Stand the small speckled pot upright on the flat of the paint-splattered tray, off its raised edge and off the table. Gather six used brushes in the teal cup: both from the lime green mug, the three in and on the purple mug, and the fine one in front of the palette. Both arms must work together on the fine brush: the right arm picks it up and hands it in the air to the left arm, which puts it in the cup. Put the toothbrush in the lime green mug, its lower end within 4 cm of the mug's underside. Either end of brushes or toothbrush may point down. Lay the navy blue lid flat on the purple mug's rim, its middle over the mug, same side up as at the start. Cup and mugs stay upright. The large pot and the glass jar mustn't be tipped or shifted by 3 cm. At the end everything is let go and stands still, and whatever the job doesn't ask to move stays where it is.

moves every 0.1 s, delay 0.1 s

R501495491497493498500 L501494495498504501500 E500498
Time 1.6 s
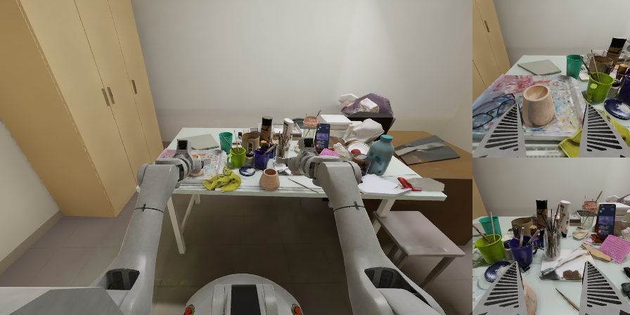C530 R562613441500542591600501500119e552592284 L453615441503544590600499497119e436592284 E500530

R502489481494487497500 L503489490497509501500
R505484477493485495500 L503484488497511502500
R506484477493485494500 L501484488497510502500
R505485477493484494500 L502483488497510502500
R506484477493484495500 L502484488497510502500
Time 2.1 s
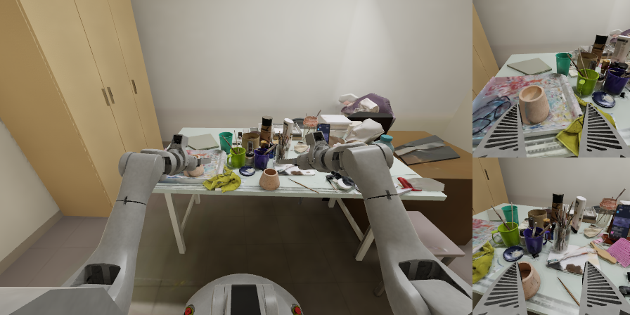C530 R562608429480554582596496526119e571590287 L455609435517549585598500480119e426588286 E500530

R508484477493484495500 L501484488496510502500
R508484478494485494500 L501484488496510502500
R509484478494485494500 L501482489497510502500
R508485477493485495500 L501483489497511502500
R511484478493485495500 L501484488497511502500
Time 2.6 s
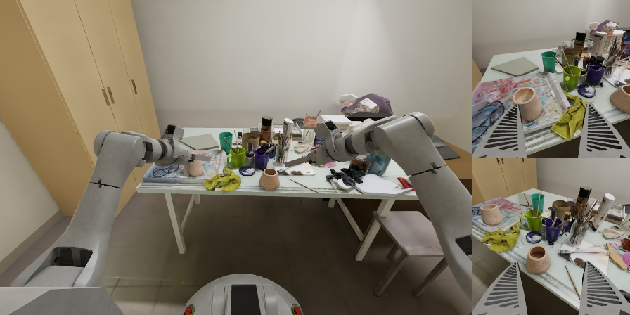C530 R562601417463565566585495553119e595578291 L457601428532555577592500462119e413579290 E500530

R509482480494485494500 L499484489497510503500
R510481480494485494500 L500485488496510503500
R509480480494485495500 L499484488496510502500
R510478481495485495500 L498484489497509502500
R509478481495485496500e525455506 L499484489497509502500
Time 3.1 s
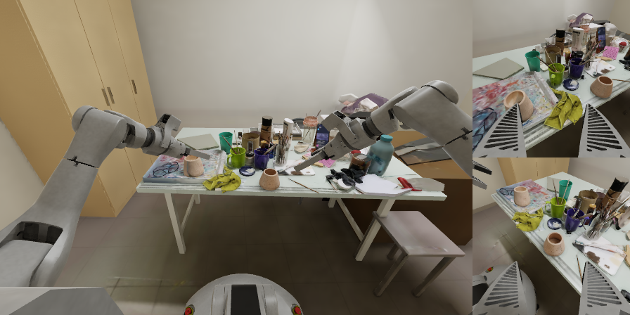C530 R564596405454575546568497573119e609563294 L458595423542560568585500447119e403568293 E500530

R508478481495485496500e521455507 L500484489496510502500e478464505
R513472485496485495500 L499482490497510502500e479462505
R507478493498491497500 L494486497499505502500
R503486502 L495493500
R501497501
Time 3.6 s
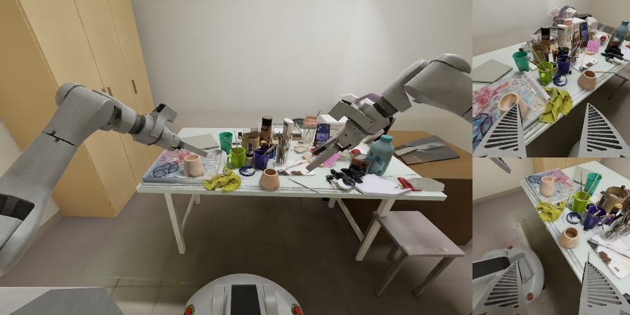C530 R566589397450582529550500586119e616547298 L458588418549564559577500436119e395554295 E500530

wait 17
B505499500
B510499501
B515498500
B519497500
B521497500
B521496500
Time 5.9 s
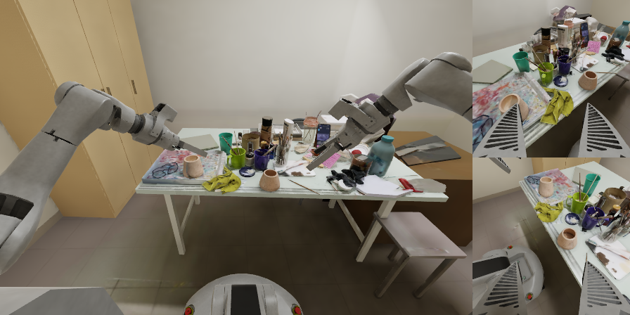C530 R565593400450582528549500587119e617551302 L457593419548564559578500437119e396558295 E500530

B522496500
B522496500
B522496500
B522496500
B522496500
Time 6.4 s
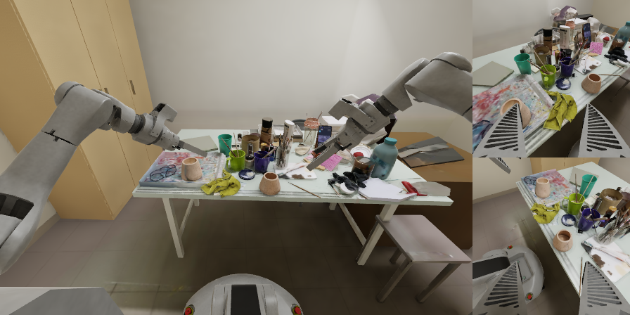C531 R570589395450582528550500587119e621547297 L462588415549564559577500436119e400554292 E500530

B522496500
B522496500
B522496500
B522496500
B522496500
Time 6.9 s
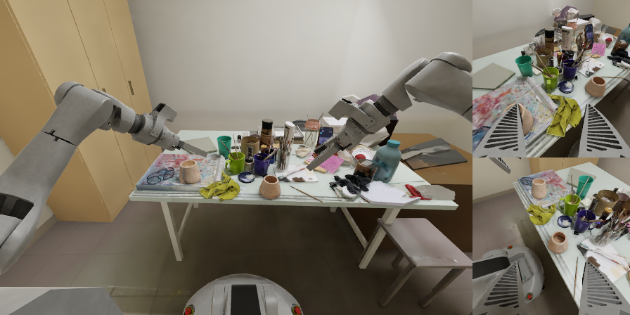C530 R566589400450582528549500587119e617547301 L459588420549564559577500436119e396554297 E500530

B522496500
B522496500
B521496500
B521496500
B521496500
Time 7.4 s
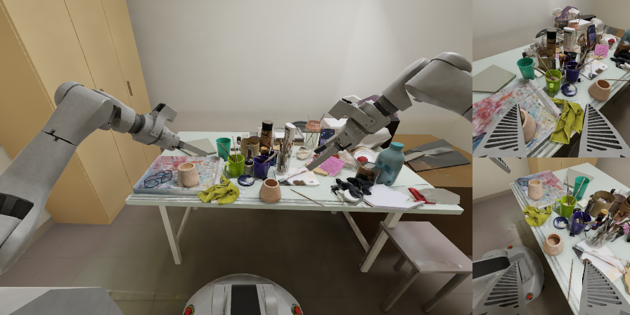C530 R569589395450582528550500587119e619548296 L461589415549564559577500436119e398555293 E500530

B522496500
B522496500
B522496500
B522496500
B522496500
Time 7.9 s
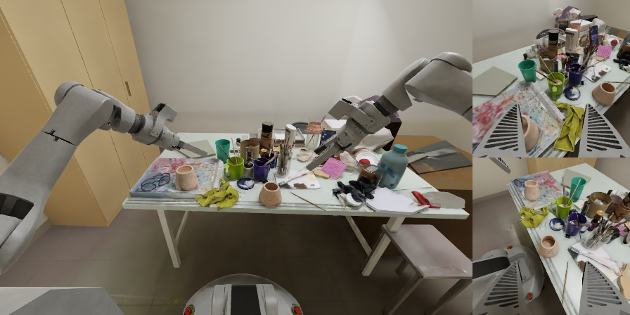C530 R567587399450582529550500586119e616545299 L459586420550564558576500435119e395552297 E500530

B522496500
B522496500
B522496500
B522496500
B522496500
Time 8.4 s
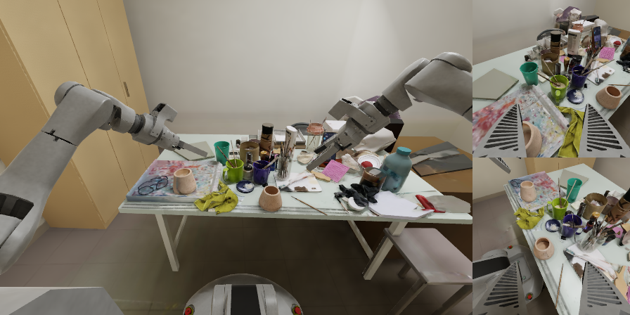C530 R563590399450582529550500586119e613549300 L455590420550564558576500435119e391556298 E500530

B522496500
B522496500
B522496500
B522496500
B522496500
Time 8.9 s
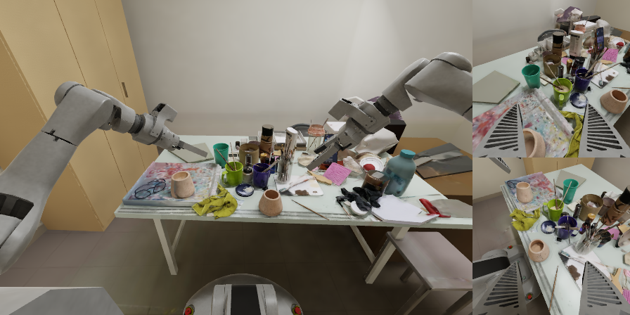C530 R566590398450582528550500587119e616548299 L458589418549564559577500436119e395555295 E500530

B522496500
B522496500
B521496500
B521496500
B521496500
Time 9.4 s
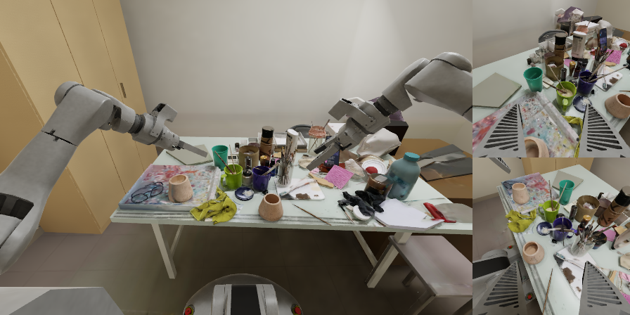C530 R565588395450582528550500587119e616547297 L457588416549564559577500436119e394554292 E500530

B522496500
B522496500
B522496500
B522496500
B522496500
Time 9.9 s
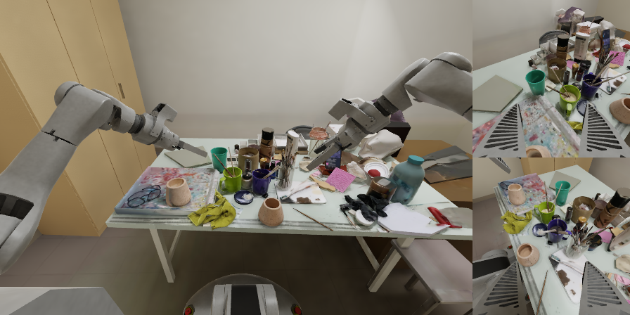C530 R567589397450582529550500587119e617547298 L460589418549564558577500436119e396554295 E500530

B522496500
B522496500
B522496500
B522496500
B522496500
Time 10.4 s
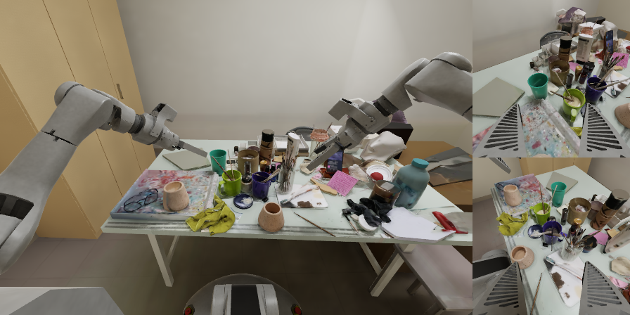C531 R570592396450582529550500587119e620550297 L462592416549564558577500436119e399557293 E500530

B522496500
B522496500
B522496500
B522496500
B522495500
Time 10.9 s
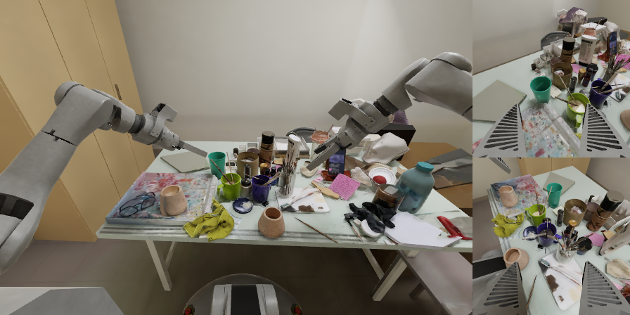C531 R567589397450582528550500587119e618547298 L460588417549564559577500436119e397554294 E500530

B521495500
B517496500
B512497500
B507498500
hold
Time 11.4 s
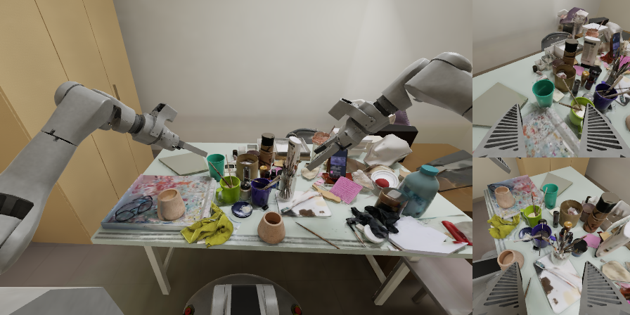C531 R568591395450582528549500587119e619549297 L460591415549564559577500436119e397557292 E500530

hold
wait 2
L511507492500504501500
L522513484499508502500
L527517480499510503500
L517510488500506502500
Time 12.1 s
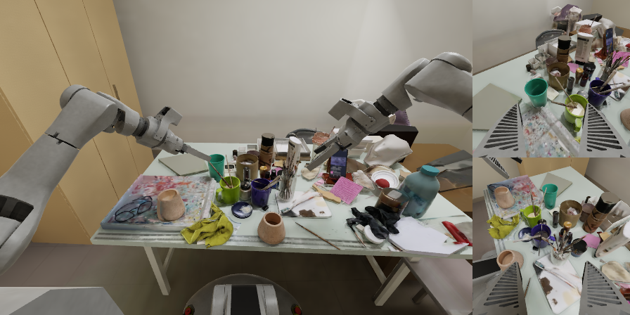C531 R568591395450582528549500587119e619549297 L467595410552566554571501430119e397557291 E500530

L517511487499506502500
L523515483499509502500
L526515481499510502500
L516509488500506502500e497494500
L516510488500506502500e497493501
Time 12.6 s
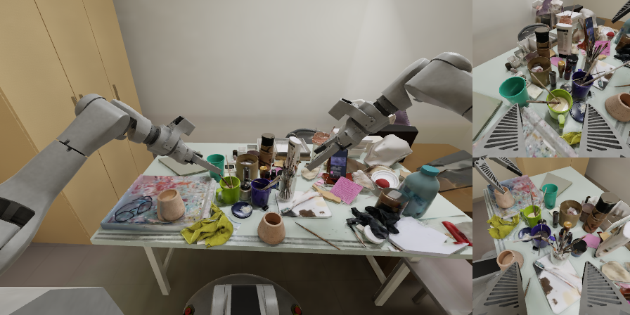C531 R568591395450582528549500587119e619549297 L477602402557569545562501421119e397556292 E500530

L519511486500508503500
L525514482499510503500
L517507490500506501500
L515507491501506502500
L522512486500508503500
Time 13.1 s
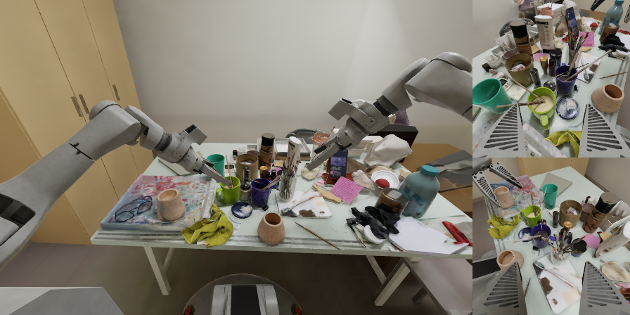C531 R568591395450582528549500587119e619549296 L487608395559572537551502414119e398555293 E500530

L527514482499510503500
L517506491500506501500
L517507491501506501500
L522512486500508502500
L528514481499510503500
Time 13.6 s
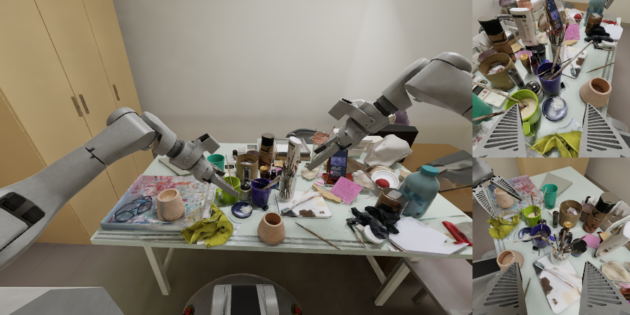C531 R568591395450582528549500587119e619549296 L498615386561575526538502408119e400555296 E500530

L518506491500506502500
L518507491501506501500
L522513486500508502500
L527515481499510503500e511497513
L518506491500506501500
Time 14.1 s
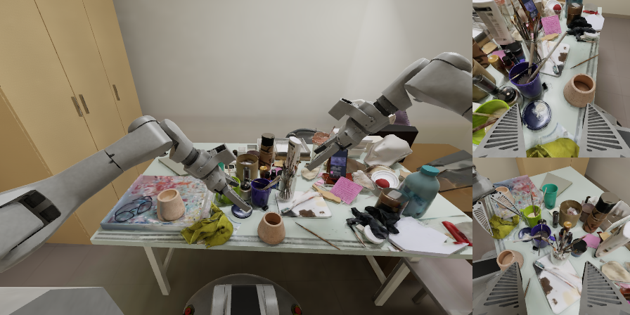C531 R568591395450582528549500587119e619549296 L509623377560578516525501403119e405555301 E500530

L518505493501506501495
L524512486500509502495
L526513483499510502500
L518506491500506501500
L515505493501505501500
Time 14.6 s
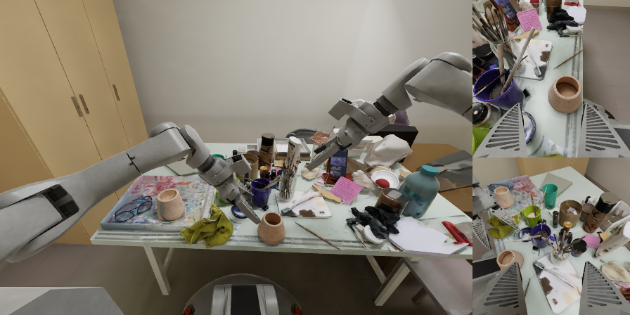C531 R568591395450582528549500587119e619549296 L518627371560580508512500401114e410554306 E500530

L515507492500505501500
L514506493500505501500
L511504496500504501500
L509503496500503501500
L508503497
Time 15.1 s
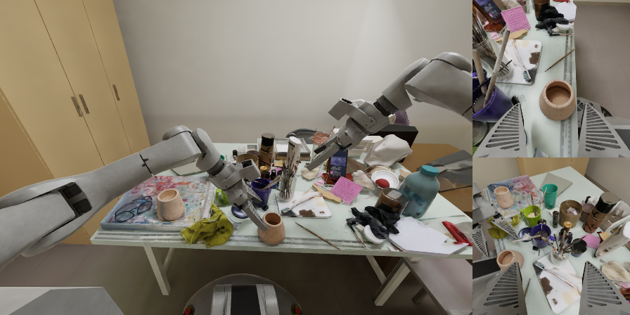C531 R568591395450582528549500587119e619549296 L524630367559581503506500400114e414554308 E500530

L507503498501502501500
L505504498e503494505
L505502499500502500500e502493505
L504500501
L504501499500502500500
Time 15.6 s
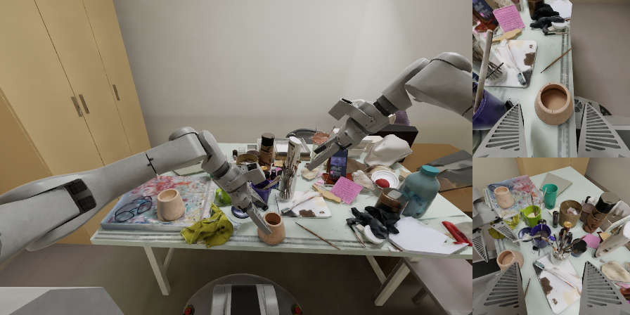C531 R568591395450582528549500587119e619549296 L526632366558582501502500400114e416553310 E500530

L504501498
L502499501
hold
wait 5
L507510500
L513519500
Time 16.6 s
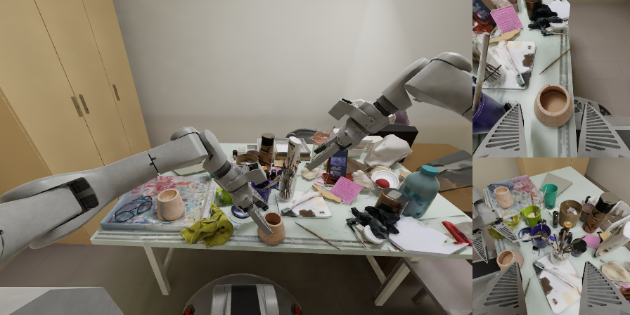C531 R568591395450582528549500587119e619549296 L528633365558582500501500400114e417554311 E500530

L517523499
L518523499
L512514499500499500460
L505505499500499500460
L500501500500500500460
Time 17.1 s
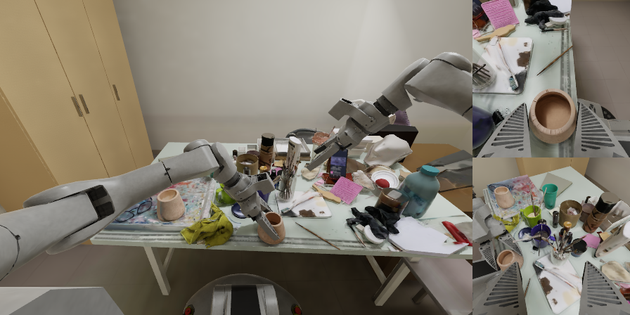C531 R568591395450582528549500587119e619549296 L534641365558582500501500400087e422557312 E500530

L500501501501500500460
L500501501501500500460
L499501500500500500460
L491490504
L482480508
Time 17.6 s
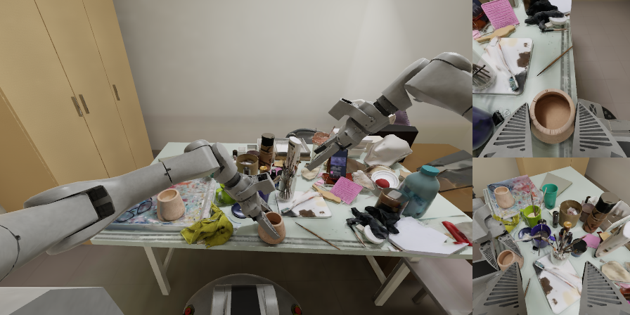C531 R568591395450582528549500587119e619549296 L534641365558582500501500400087e422557312 E500530

L478470513
L476467513
L485478509
L495491504
L501497499
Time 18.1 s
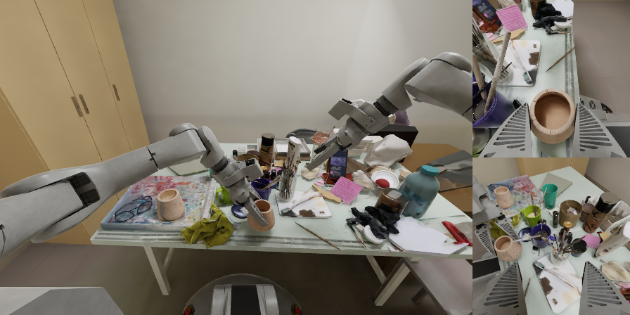C531 R568591395450582528549500587119e619549296 L525631370557582501501500400087e417551312 E500530

L501497498
L501497498
L501498500
L501498500
hold
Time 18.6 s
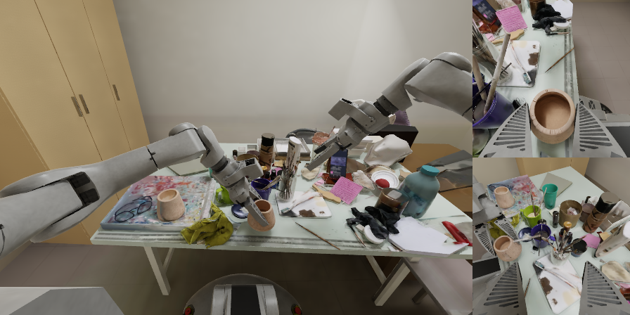C531 R568591395450582528549500587119e619549296 L525631369557582501501500400087e416550312 E500530

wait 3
L489493507500495500490
L477487514500491500490
L470487518500489501490
L470488517500489501490
L470487518500489501490
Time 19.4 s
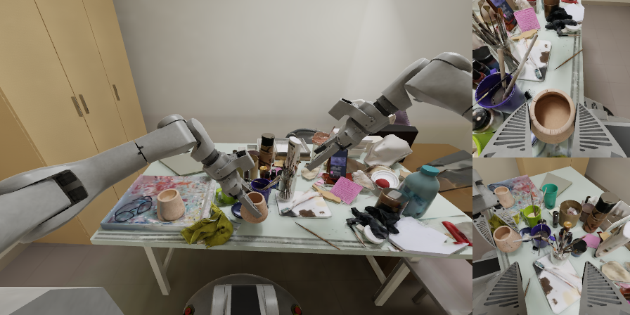C531 R568591395450582528549500587119e619549296 L516624375557582508514500401087e411549309 E500530

L470488517500489500490
L470487518500489500490
L469488517500489501490
L470488517500490501490
L470488517500490501490
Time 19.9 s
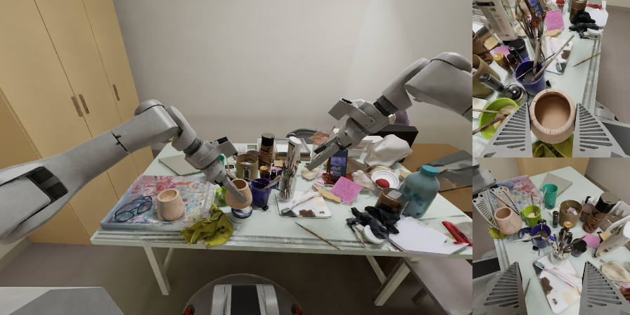C531 R568591395450582528549500587119e619549296 L503616383555582518530500405087e405546305 E500530

L469487518500489500490
L470486518500489500490
L469491518500489501490e491490494
L468494518500488501490e491491495
L468494519501489501490
